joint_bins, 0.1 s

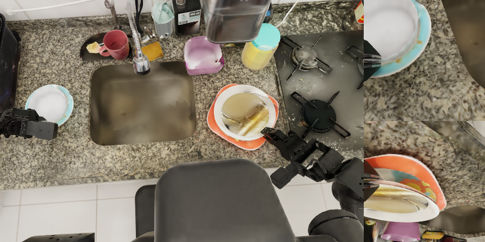R joints 34 -27 -20 -116 59 -43 33, 338 -257 44, 64 49 -59, 47 36 81, 4. L joints -6 84 -32 -94 -11 -6 -46, 420 485 55, 33 -9 -94, -91 24 -34, 4. Camera 96 39 957, 31 -2 -95, -7 -100 0

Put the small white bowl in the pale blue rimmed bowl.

128 128 128 128 128 128 127 46 127 127 128 128 128 128 126 46
